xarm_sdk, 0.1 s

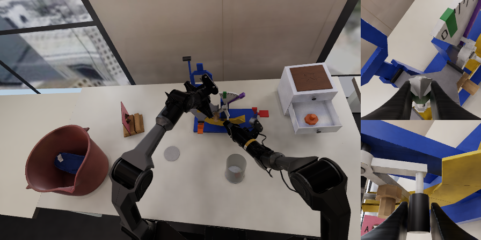R 439 -8 98, 76 59 -26, 0 -40 -92, 19. L 484 79 230, 59 -26 -76, -72 -60 -35, 20. Camera -6 1 892, 50 22 -84, 12 -98 -18
right.set_servo_cartesian([439.0, -8.2, 97.5, -105.6, -17.8, -47.2])
right.set_gripper_position(164)
left.set_servo_cartesian([484.2, 79.0, 230.4, -155.4, -32.8, -63.9])
left.set_gripper_position(167)

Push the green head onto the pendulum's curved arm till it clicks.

right.set_gripper_position(0)
left.set_servo_cartesian([484.1, 81.3, 226.3, -155.5, -32.8, -63.4])
left.set_gripper_position(0)
